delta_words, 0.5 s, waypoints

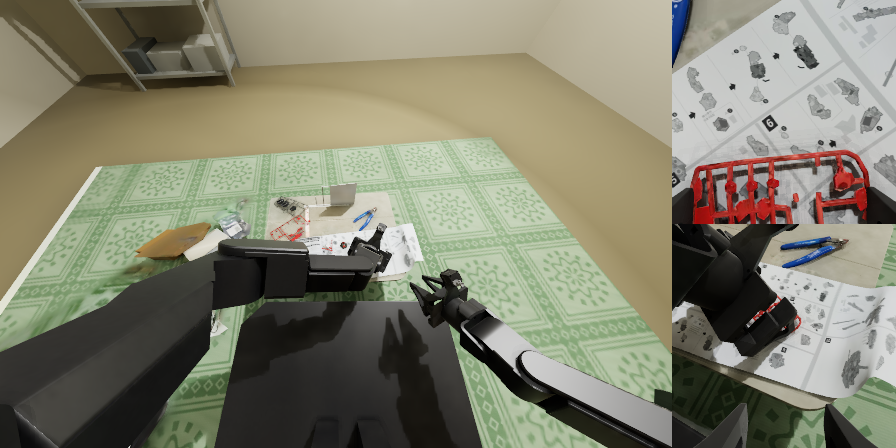R 216 499 112, -38 57 73, 89 1 46, 38. L 120 621 249, 25 84 48, 88 2 -48, 82. Base. Camera 645, 0 86 50, 100 0 0

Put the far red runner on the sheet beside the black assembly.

R tipaway 0 open 1 L right 3 up 1 away 1 tipaway 0 close 20 B500500500
